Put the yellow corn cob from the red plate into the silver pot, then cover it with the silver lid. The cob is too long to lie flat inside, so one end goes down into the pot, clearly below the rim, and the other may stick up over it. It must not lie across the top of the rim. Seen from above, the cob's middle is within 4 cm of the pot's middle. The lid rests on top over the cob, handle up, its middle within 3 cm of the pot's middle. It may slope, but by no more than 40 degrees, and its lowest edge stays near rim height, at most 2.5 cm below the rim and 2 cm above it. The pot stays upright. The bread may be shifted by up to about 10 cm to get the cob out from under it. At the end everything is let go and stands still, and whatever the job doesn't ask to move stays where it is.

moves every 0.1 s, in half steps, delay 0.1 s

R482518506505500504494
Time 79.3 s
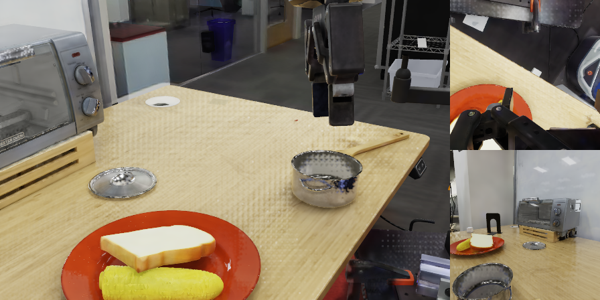C524 R528544367506596474498474403088e642458377

R463538511508500509494
R438566519516498516486
R424588523520496519492
R416602526525494520484
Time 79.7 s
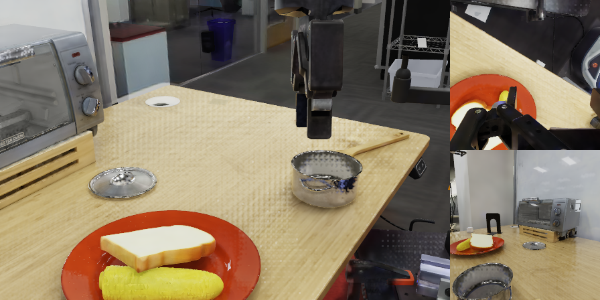C524 R520550369499598478498478402073e636455377

R412606528527494520492
R412608528526494519484
R412608528524494518488
R420610527523496516486
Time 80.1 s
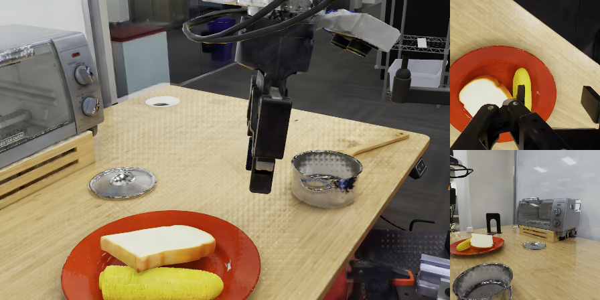C524 R508563372489599489501489401062e624450376

R427612525523496516491
R445602519517498511493
R460592514509500505500
R477560509
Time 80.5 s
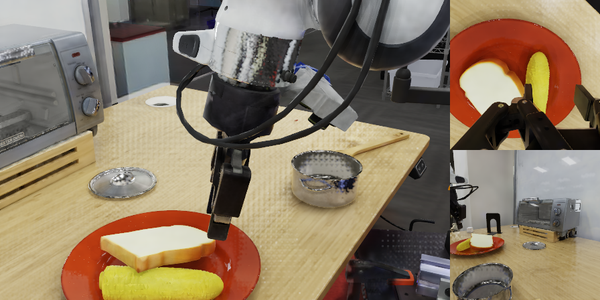C524 R498580375481598498504498400051e603445375

R484532507
R486508507
R488496505
R489494507
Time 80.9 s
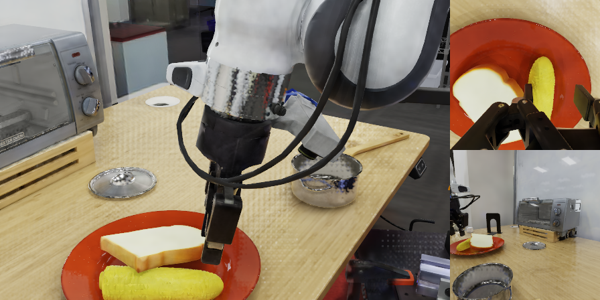C524 R497585375482598498504498400050e595445375

R492496506
R495498506
hold
hold
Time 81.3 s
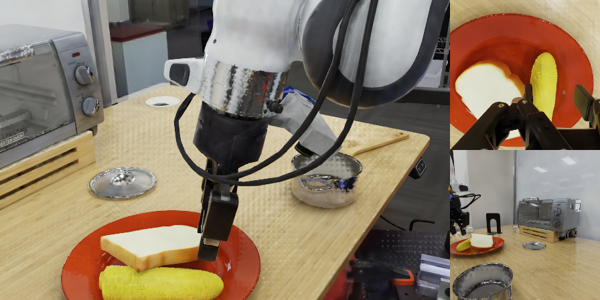C524 R495584376481598499504499400050e595445375

hold
hold
R497528500
R492556501
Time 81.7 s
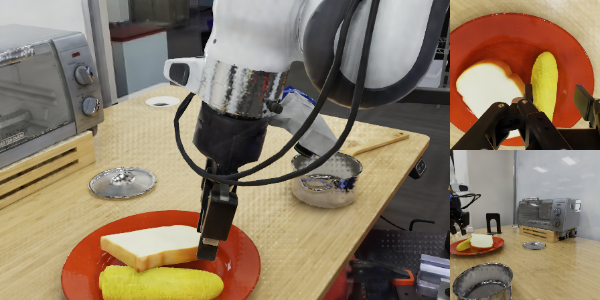C524 R495584376480598499503500400050e592445375

R486578501
R483592502501498498500
R473582501
R462570502
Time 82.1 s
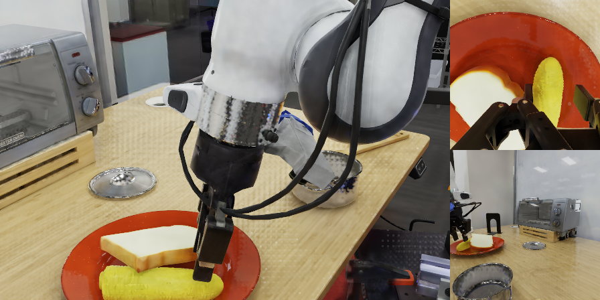C524 R494594376479598499504500400050e582447375

R466544500
R475524502
R486510501
R493502502
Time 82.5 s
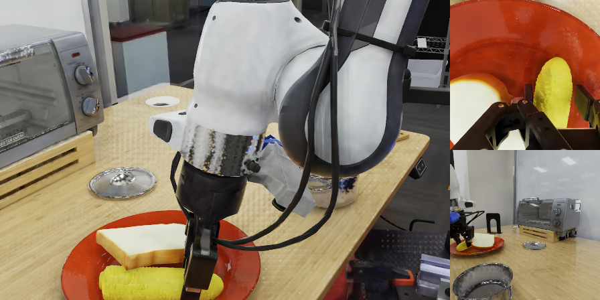C524 R490600376480598499504500400050e572449376

hold
hold
R500500503500500500460
R500500503500500500460
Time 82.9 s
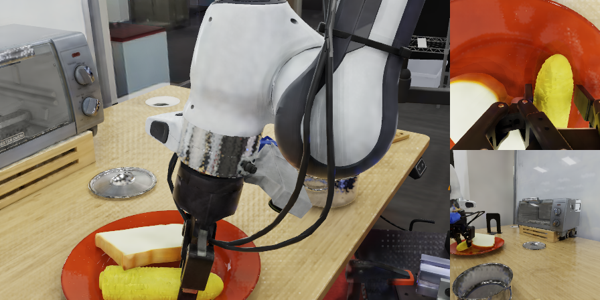C524 R489600376480598499504500400049e572449376

R500500503500500500460
R500500503500500500462
R502500501500500500465
R502500501500500500465
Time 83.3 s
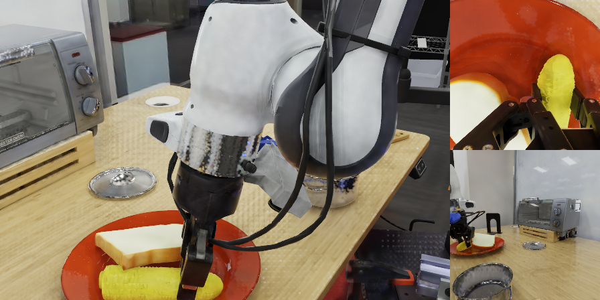C524 R489600376480598499504500400035e572449376

R514480496500500500465
R526462490
R552446478
R578434466
R584402468
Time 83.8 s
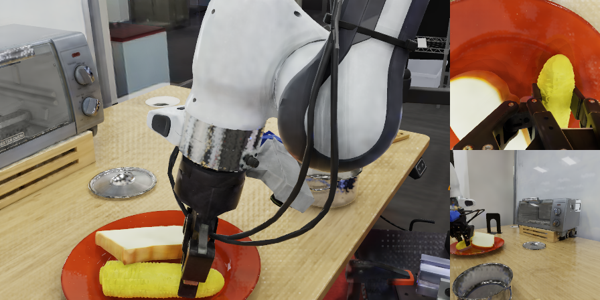C524 R491596375480598499504500400035e579448375

R579374474
R582370514499496502490
R590376548497494503490
R606410582497488503490
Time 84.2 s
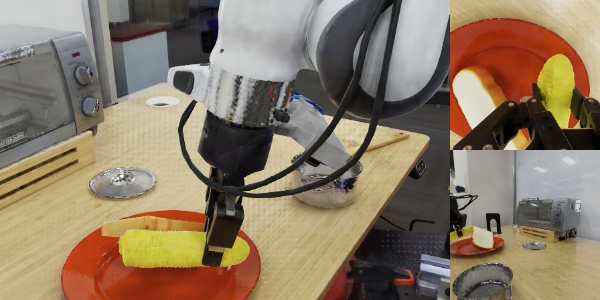C524 R499581376481598501505502400035e601446375

R615442600495484503490
R620466609496482505490
R617478613497480503490
R610482612497480500490
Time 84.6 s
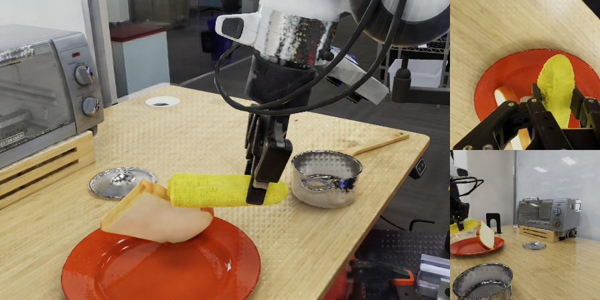C524 R514574395481598498510500401035e624450376

R580486569498484506490
R576486565498484509490e676622620
R577488567497482510490e675630596
R584486574494482511490e666632557
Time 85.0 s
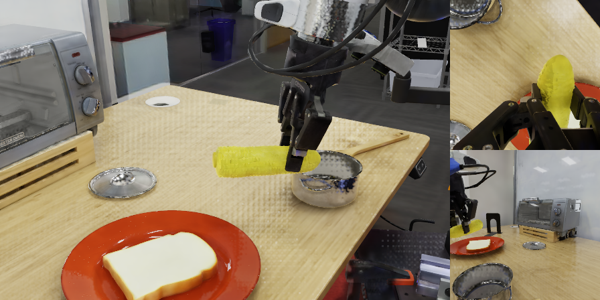C524 R526573412482598499518502402035e641458381

R588482585491482511490
R583474592493480512490
R585474604495478509490
R587478611498478506490
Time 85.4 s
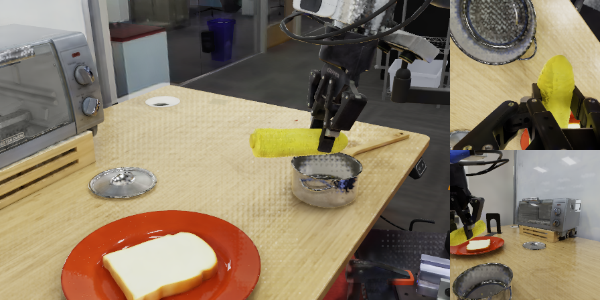C524 R538572425479598495523500403035e656470385

R586482613499478504490
R584484611497478503490
R572488596497480503490
R560490581497482503490e522530521
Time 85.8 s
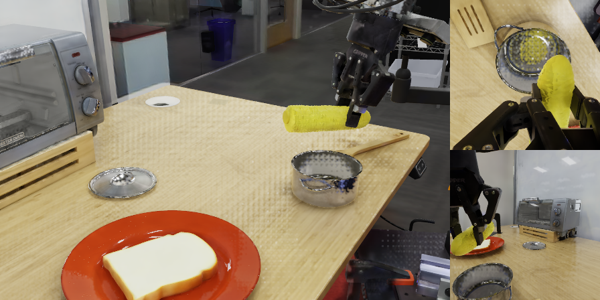C524 R551569443477597494530501405035e661475381

R537494549497486503490e517526520
R516496521496488502490
R500496500496490502490
R492496494497490500490
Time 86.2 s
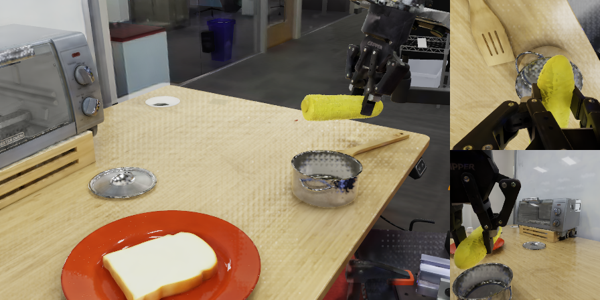C524 R558569453477597493533501406035e662477381

R491496492496490502490
R492496494497490503490
R494496495497492503490
R495498496
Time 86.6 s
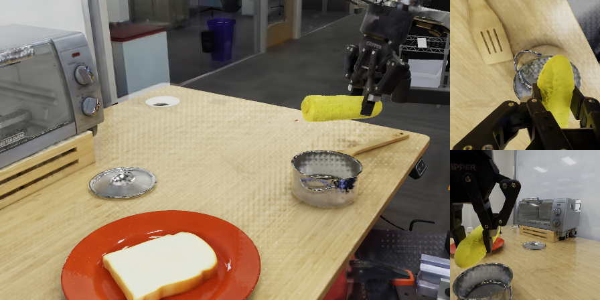C524 R558569452478597491536500407035e662478383

hold
hold
hold
hold
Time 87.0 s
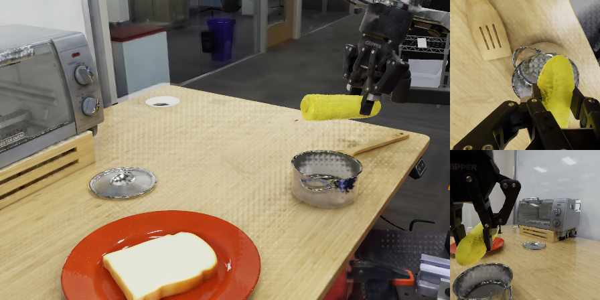C524 R557568451476597490537500407035e663479383

hold
hold
R501510498507502485490
R501518498510502472490
R501524496515502460490
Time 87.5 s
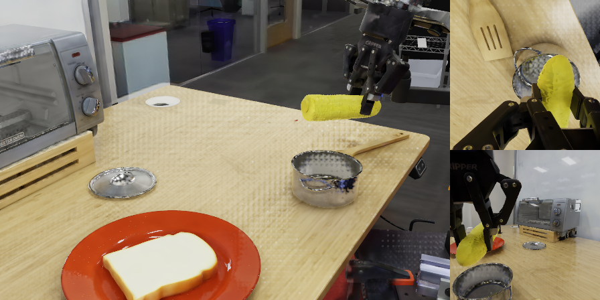C524 R557569452478597492538501407035e663478384

R499530492517504452490
R501534493521504447490
R505538494522504445490
R507540495522506445490
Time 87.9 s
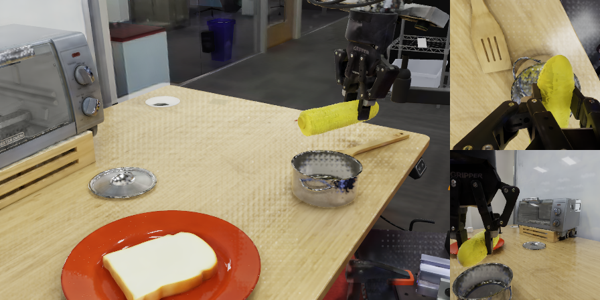C524 R557571451497600499539501408035e655470388

R508540496522506445490
R508538499522506445490
R510534503522506445490
R505536507519506456490
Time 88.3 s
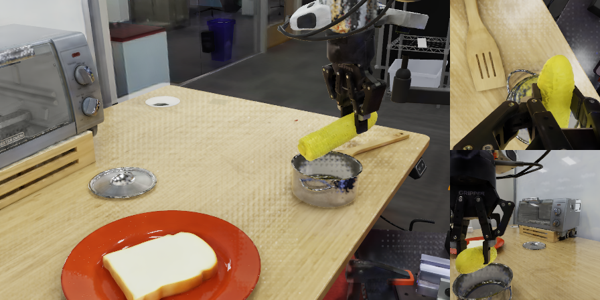C524 R557576449520598508539500408035e639459393

R501542508515504466490
R498552506511506478490
R492562504507506488490
R493552502504506495490
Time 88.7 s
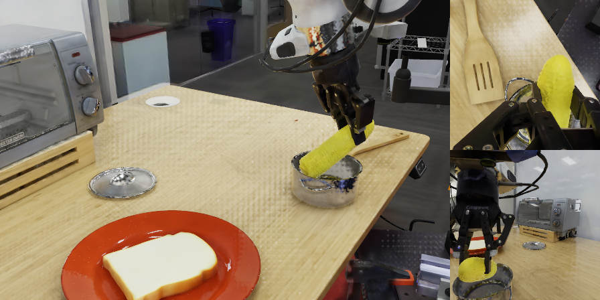C524 R556582449535593514540499408035e622452396

R497536500503506497490
R498522499501508498490
R497514497502508501490
R495512496502508501490
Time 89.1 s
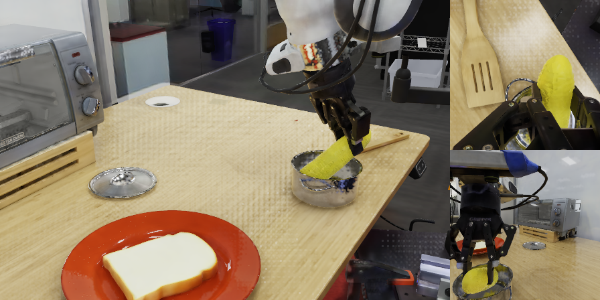C524 R556585450537592515540499408035e615450396

R497512495502508501490
R498510493500506500490
R499508492
R499506494
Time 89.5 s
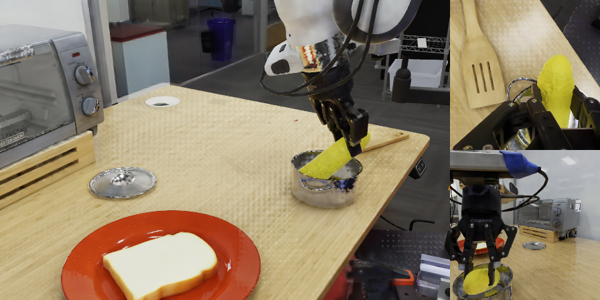C524 R556586450536592515537500407035e613449396

R500502497
R500500497
hold
hold
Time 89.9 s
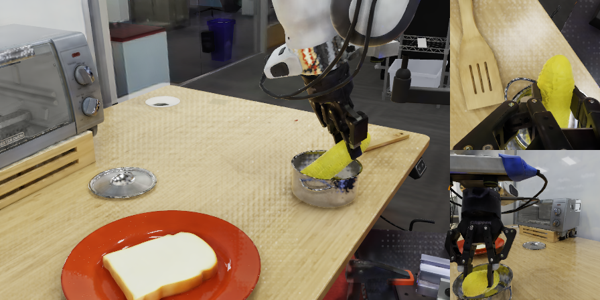C524 R556587449537592515537500407035e612449396

hold
R498498499500500500523
R498498499500500500523
R498498499500500500523
R498498499500500500517
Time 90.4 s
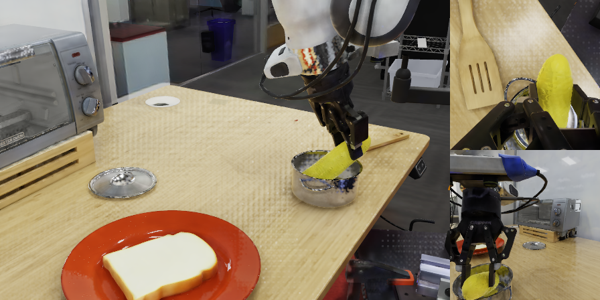C524 R556587449537592515537500407050e612449396

R488470495497498503509
R476440491496496507500
R453408487494492511500
R436388486491488514500
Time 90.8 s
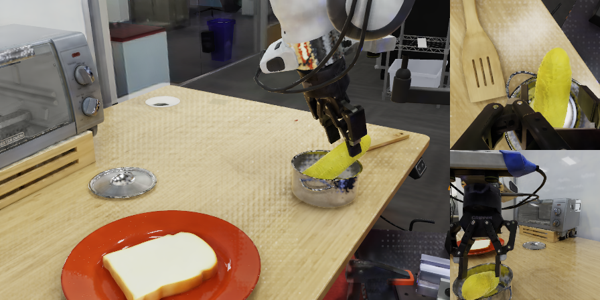C524 R552583449536592515538501407058e614449396

R408408492487484515495
R388434498487482515495
R374470505487482513492
R366494511489482507500
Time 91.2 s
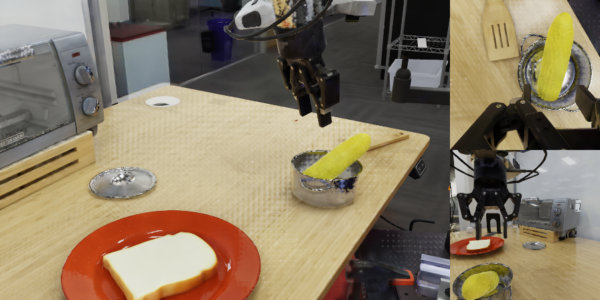C524 R535569446523597511543500410054e616451397

R359510523492482506492
R354516535496482505495
R353516542499482504492
R353514549502482504500
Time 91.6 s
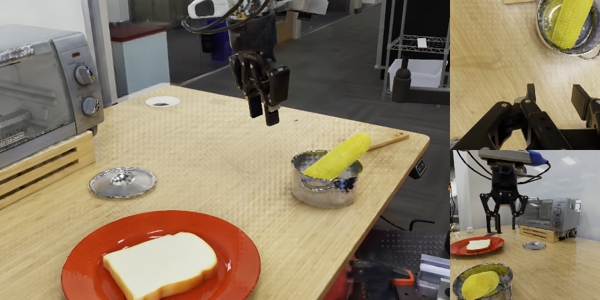C524 R512571444515599503549495413045e598449396

R352512554506482505493
R351512561510480503500
R352516562513478503493
R353522558509478502500e320576439
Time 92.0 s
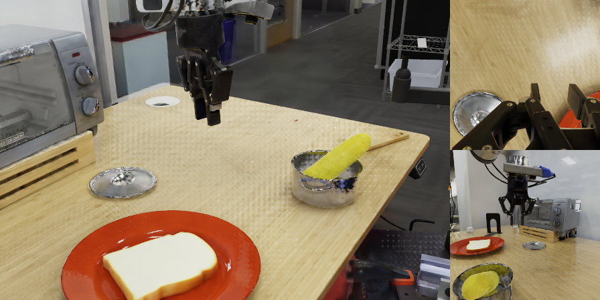C524 R491570445507600500553496415037e574450384

R359528555506480502493
R361528551500482503500
R372546545496482505493
R379562540493482505500
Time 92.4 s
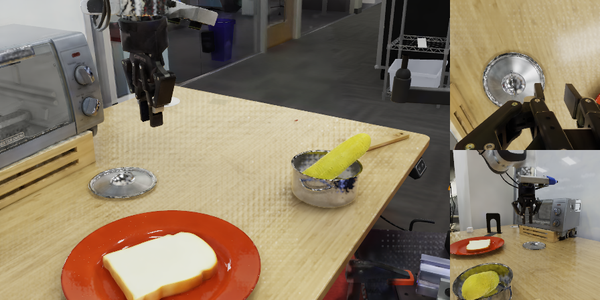C524 R465573449501600502560501420029e550461377

R415582534494486501500
R449594530497488497500
R478574526499492494500
R494548523499494494500
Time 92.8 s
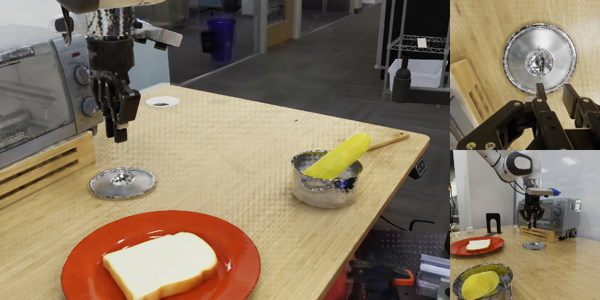C524 R455582451499600500563501422026e540469379

R499522523500494497500e489514519
R502508520e498504519
R506506518
R512506517
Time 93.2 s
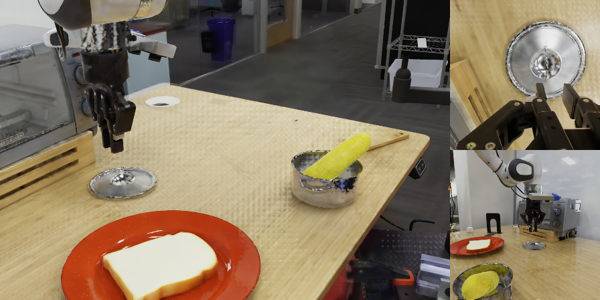C524 R453585452499600500564501423026e537473380

R513506513
R509506508
R506504502
hold
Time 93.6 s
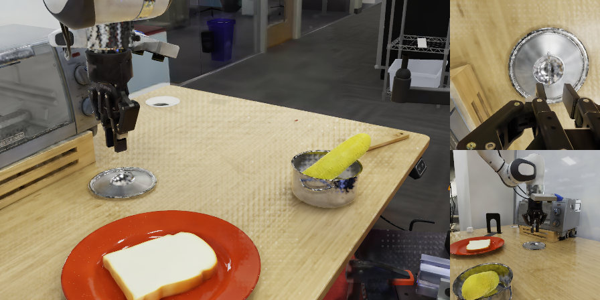C524 R454586454500600499565500424026e537473381

hold
hold
hold
hold
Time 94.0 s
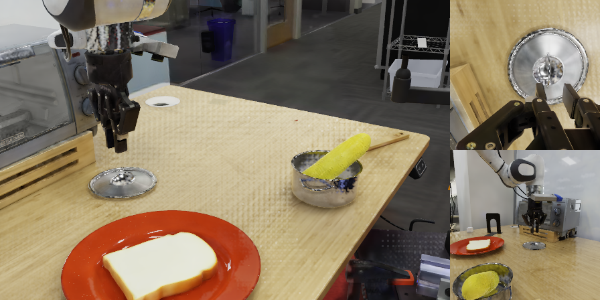C524 R454587454500600500566500425026e537473382

hold
R504520498500498500500
R506542499500496500500
R507560498
R507574501502494501500
R502576504
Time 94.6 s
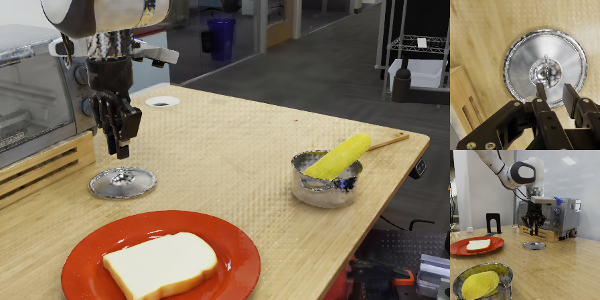C524 R455590453502600499567498426026e536474382

R499574504
R497552503501500506500
R495532503501502508500
R492514504501502508500
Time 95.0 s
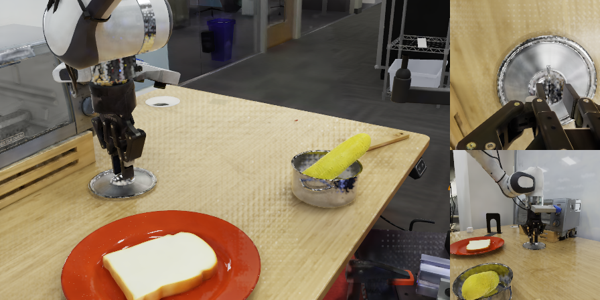C524 R456600453504600500568497427026e533478383

R490506502500502510500
R493506502499502507500
R493506502499502507500
R497506500499500507474
